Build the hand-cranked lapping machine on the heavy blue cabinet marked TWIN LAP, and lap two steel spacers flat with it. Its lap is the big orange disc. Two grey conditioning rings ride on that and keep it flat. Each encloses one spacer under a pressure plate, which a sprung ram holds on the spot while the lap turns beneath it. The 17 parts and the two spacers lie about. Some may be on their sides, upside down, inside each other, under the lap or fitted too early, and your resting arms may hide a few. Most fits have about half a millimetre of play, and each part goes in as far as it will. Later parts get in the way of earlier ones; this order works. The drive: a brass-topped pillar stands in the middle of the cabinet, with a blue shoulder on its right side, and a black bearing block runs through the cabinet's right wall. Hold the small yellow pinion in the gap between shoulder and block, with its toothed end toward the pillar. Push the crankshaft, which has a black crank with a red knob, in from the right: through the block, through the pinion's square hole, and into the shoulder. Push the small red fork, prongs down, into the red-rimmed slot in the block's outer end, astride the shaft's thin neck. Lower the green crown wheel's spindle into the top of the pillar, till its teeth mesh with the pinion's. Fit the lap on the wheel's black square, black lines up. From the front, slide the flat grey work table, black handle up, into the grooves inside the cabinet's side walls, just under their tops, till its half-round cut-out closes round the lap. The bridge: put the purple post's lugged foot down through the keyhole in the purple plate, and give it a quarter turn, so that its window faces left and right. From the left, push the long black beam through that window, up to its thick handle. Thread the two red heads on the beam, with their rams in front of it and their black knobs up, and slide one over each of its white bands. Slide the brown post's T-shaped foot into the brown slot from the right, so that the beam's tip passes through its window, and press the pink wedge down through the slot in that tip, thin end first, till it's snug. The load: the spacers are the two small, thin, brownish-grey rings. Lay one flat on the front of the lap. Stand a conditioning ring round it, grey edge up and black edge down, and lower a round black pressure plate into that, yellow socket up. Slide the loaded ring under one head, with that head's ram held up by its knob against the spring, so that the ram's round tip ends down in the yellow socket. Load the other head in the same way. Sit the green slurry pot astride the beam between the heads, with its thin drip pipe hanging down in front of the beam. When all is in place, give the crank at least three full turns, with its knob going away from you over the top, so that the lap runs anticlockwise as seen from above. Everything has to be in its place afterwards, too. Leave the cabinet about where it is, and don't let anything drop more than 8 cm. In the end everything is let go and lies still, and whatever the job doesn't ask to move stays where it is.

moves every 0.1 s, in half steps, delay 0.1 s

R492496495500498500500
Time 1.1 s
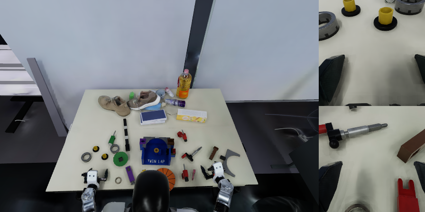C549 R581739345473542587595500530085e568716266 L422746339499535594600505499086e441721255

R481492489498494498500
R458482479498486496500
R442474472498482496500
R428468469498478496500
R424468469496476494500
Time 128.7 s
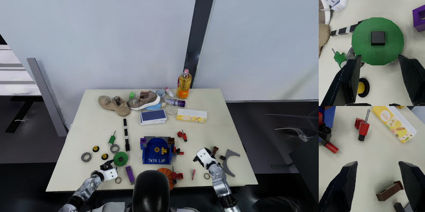C549 R565710351480549585576453545048e580692268 L447733341544549576534569436045e417690267

R497514492496530534500
R493514492498530534500
R491516493498530534500
R489518493498528530500
R487520491496524526500
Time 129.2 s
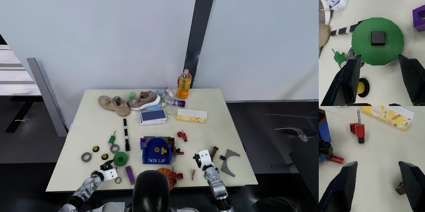C549 R564713350490544589595479521048e577702269 L447733341544549576534569436045e417690267

R487516493495520520500
R487514493497516518500
R487514493497514518500
R490514495497512516500
R490512495497510512500
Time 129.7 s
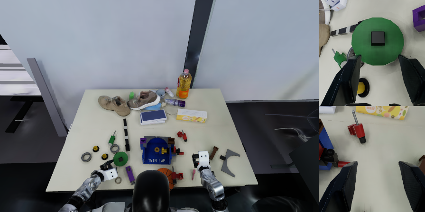C549 R562715350496544590600495507048e573709272 L447733341544549576534569436045e417690267

R490510497499508510500
R490508497498504506500
R492506497
R494504496
R494506496
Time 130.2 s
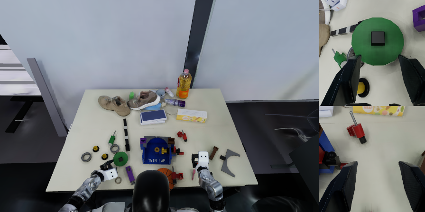C549 R561716350499543590600500501048e571712272 L447733341544549576534569436045e417690267

R494506496
R494506496
R494506496
R494506496
R494506496
R496506498
R496506498
R496506498
R498504498
R498504498
R498504498
R498504498
R498504498
R498504498
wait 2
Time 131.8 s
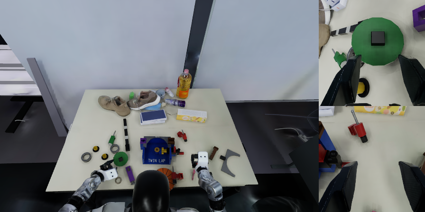C549 R561717349498544590600500502048e571712272 L447733341544549576534569436045e417690267

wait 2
L504502504
L507504508500498502500
L513510515498496504500
L516514523498496506500
L518518527498496506500
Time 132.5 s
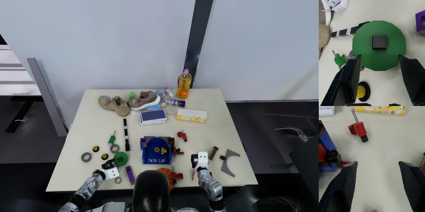C549 R560717349498544590600500502048e571712272 L449733344543549576534569437045e417691269

L516524525496496506500
L511526519496496504500
L507526516496498504500
L503522510
L499516508
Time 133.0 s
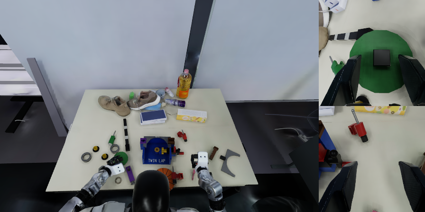C549 R560717349498544590600500502048e571712272 L453737349541549577535569437045e418696274

L496510504
L494504504
L494502502500500504460
L496500502500500504460
L496500502500500504470
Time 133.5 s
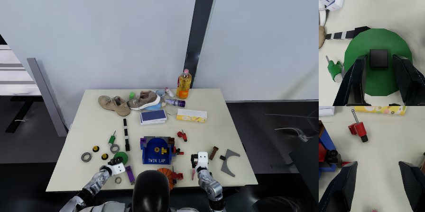C549 R560717349498544590600500502048e571712272 L453738350541550576535569436027e418698275

L496504500498502504480
L496504500500502504480
L496504500500500504480
L496504500
L496504498
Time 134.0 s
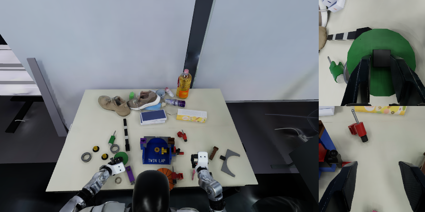C549 R560717349498544590600500502048e571712272 L453738350541550576534569437022e418698276

L496498498
L496492500
L496478500
L496464502
L500454502
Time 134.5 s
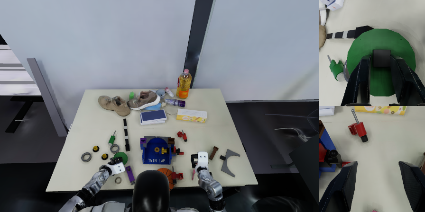C549 R560717349498544590600500502048e571712272 L453737350540552576534569436022e418696275

L500450504
L500460504
L500466506
L500480506
L498486504
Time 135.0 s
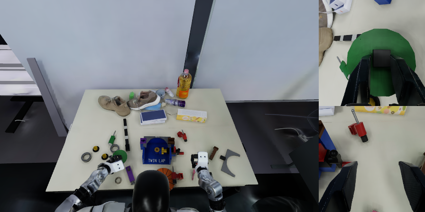C549 R560717349498544590600500502048e571712272 L453730350540551576534569436022e417691275

L498492504
L498492504
L498494504
L498494504
L498492504
L498492504
L498492504
L498494504
L498494504
L498496504
L498496504
L498496504
L498496504
L498496504
L498496502
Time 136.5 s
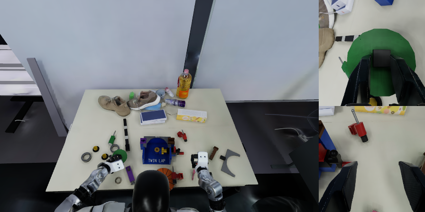C549 R560717349498544590600500502048e571712272 L453729350540551576534569436022e417691275

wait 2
L506488504498500498490
L512478505496502496490
L533456508487502493490
L547440511481502491490
L569432515473502488490
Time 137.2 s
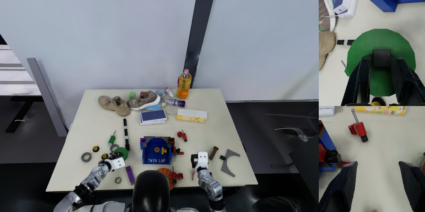C549 R560717349498544590600500502048e571712272 L456723352542552574534567434022e417689279

L579442514463502485490
L579468508457502485490
L568502503451500487490
L552514504455498491490
L553508512459498493490
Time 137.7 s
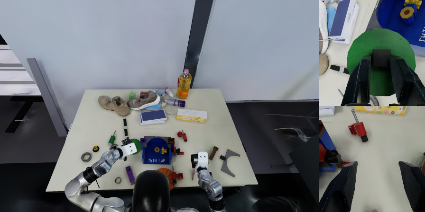C549 R560717349498544590600500502048e571712272 L476707356553559560537548420022e423686298

L559502516461498491490
L559500518463498491490
L559508518465500490490
L564510522467500490490
L564510520471502490490
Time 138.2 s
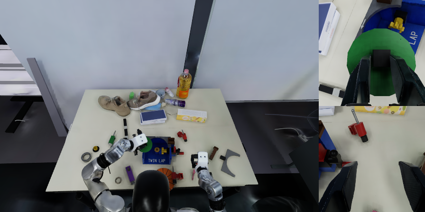C549 R560717349498544590600500502048e571712272 L491706359559568543538524410022e435686314

L556518520475500492490
L545524519479500493490
L541522517483500493490
L533514514490500495490
L525512512494502496490
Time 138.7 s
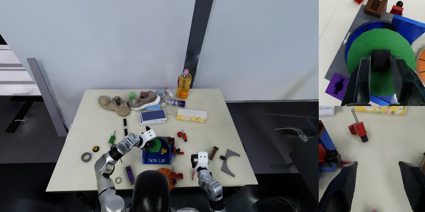C549 R560717349498544590600500502048e571712272 L501711362564571530538504408022e445686320

L521510509
L517508507500502498490
L518506505
L514508505498502498490
L512508503
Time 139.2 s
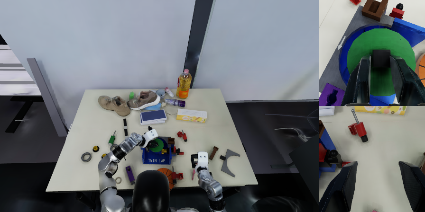C549 R560717349498544590600500502048e571712272 L505715364566570527539499408022e449688321

L510508503
L510508501
L508504501
L506500500
L506496500
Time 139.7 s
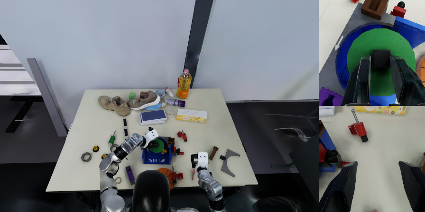C549 R560717349498544590600500502048e571712272 L506718364566570526539498408022e450689321

L506496500
L506494500
L506494500
L506494500
L506494500
L506496500
L506494500
L506494500
L506494500
L506494500
L506498498
L504502498504502502490
L502504498
L502506500
L500510500
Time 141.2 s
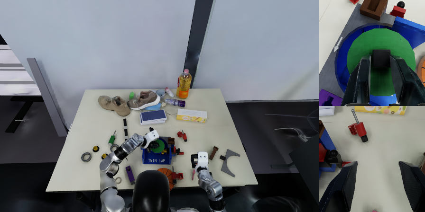C549 R560717349498544590600500502048e571712272 L506718364566570526538499407022e450690321

L500514500
L502516500
L504514502
L504518502
L502522502
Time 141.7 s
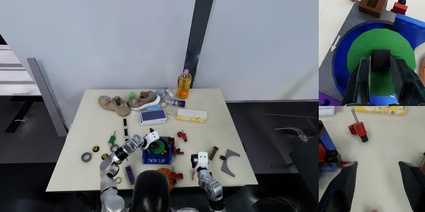C549 R560717349498544590600500502048e571712272 L507720364566570526537500407022e450691321

L502526500
L502522500
L502520500
L502514498
L504514498
